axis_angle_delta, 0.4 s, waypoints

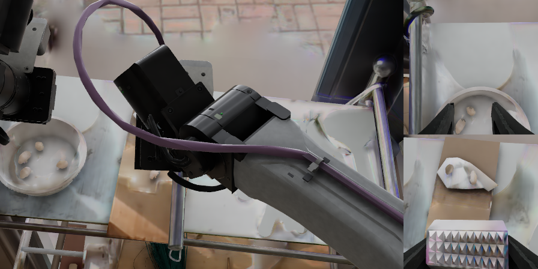R 400 -28 103, 57 6 -82, -1 -100 -7, 60. L 473 168 95, 51 -10 -86, -15 -99 2, 31. Camera -6 2 714, 56 -8 -82, -5 -100 6

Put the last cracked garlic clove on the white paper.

right position: 4.5 -14.2 -1.3; rotation: -0.25 -0.23 0.94 16.7; gripper: 4.0
left position: -4.6 -9.8 -0.2; rotation: 0.00 0.01 -1.00 12.4; gripper: 3.2
